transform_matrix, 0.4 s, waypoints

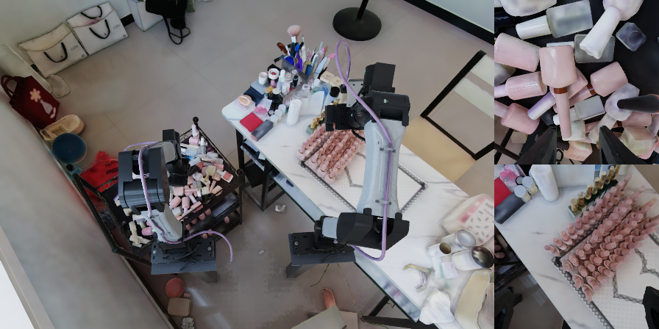R 281 -274 423, 52 0 -86, -1 -100 0, 90. L 265 247 107, 4 0 -100, 99 -13 4, 29. Camera -176 21 1067, 46 -2 -89, -6 -100 -1
right matrix: 0.856 -0.009 0.517 0.281 -0.010 -1.000 -0.002 -0.274 0.517 -0.004 -0.856 0.423; gripper: 0.090
left matrix: 0.129 0.991 0.038 0.265 0.992 -0.129 0.001 0.247 0.006 0.038 -0.999 0.107; gripper: 0.029

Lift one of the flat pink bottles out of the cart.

left matrix: 0.072 0.997 -0.011 0.256 0.997 -0.072 -0.018 0.247 -0.019 -0.010 -1.000 0.096; gripper: 0.028
